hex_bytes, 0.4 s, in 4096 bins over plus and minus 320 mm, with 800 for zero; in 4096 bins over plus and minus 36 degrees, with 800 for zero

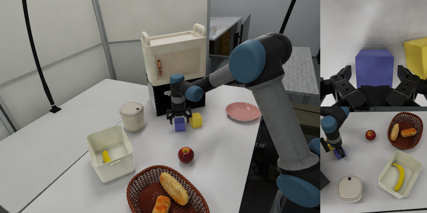R 44 714 940, 0 100 0, 100 0 0, 85. Camera 758, -5 53 85, 100 10 0

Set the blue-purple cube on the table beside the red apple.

8007FD8037FD7FD7F7787
